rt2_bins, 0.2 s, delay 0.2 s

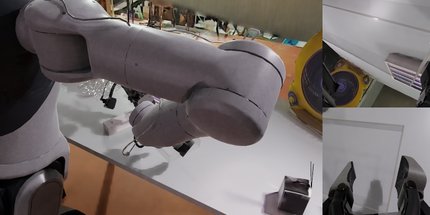R 292 -295 86, 67 8 -74, -13 -97 -22, 62. L 352 -96 92, 4 -60 -80, 38 75 -54, 121. Camera -254 -623 665, 66 49 -57, 60 -80 0

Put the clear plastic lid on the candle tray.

0 146 139 129 127 126 133 128 142 139 128 129 127 132 0
